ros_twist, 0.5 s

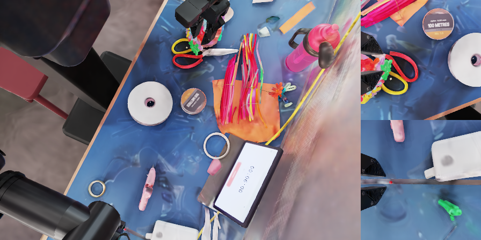R 204 -428 35, 0 0 -100, 2 -100 0, 17. L 186 212 129, -5 -18 -98, -95 32 0, 28. Camera 296 -177 875, -8 16 -98, 91 42 0

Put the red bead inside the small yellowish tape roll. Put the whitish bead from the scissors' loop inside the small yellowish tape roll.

right_twist: {linear: {x: -0.001, y: -0.001, z: -0.001}, angular: {x: 0.00, y: 0.00, z: 0.00}}
right_gripper: {position: 0.016}
left_twist: {linear: {x: -0.078, y: -0.014, z: -0.055}, angular: {x: 0.19, y: -0.10, z: -0.61}}
left_gripper: {position: 0.011}
